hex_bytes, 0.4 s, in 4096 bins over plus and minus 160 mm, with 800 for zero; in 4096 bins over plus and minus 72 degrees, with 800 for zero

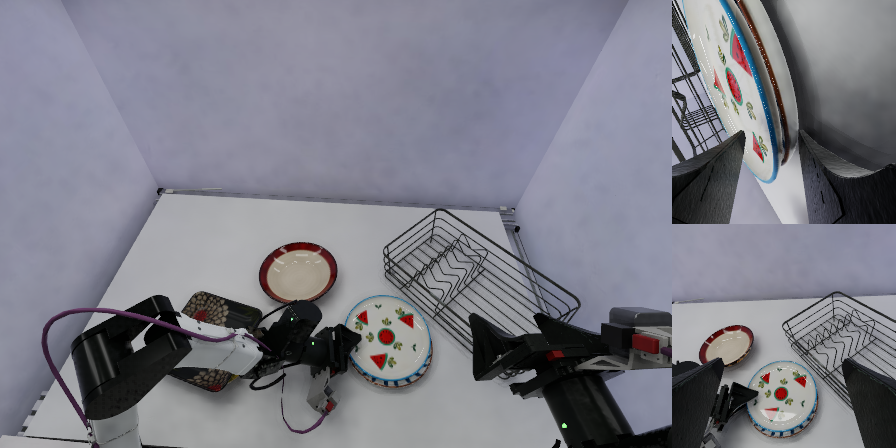R 225 402 209, -11 -2 99, 97 19 12, 92. L 44 773 339, 82 56 6, -56 83 -6, 42. Camera 800, 1 74 68, 100 -1 0

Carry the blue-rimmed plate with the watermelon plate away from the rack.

80080080080080080000081A89E83A7EA80D7FBFFF
